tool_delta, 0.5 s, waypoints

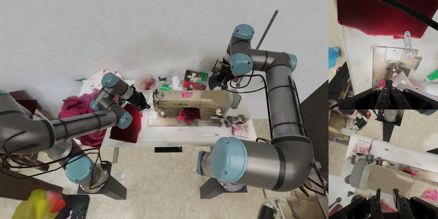R 305 751 613, 0 100 0, -96 0 -26, 30. L -97 913 570, 53 85 5, -10 0 99, 0. Camera 1072, 0 86 52, 100 0 0

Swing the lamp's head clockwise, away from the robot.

R500500500500500500501 L511564494503500504501
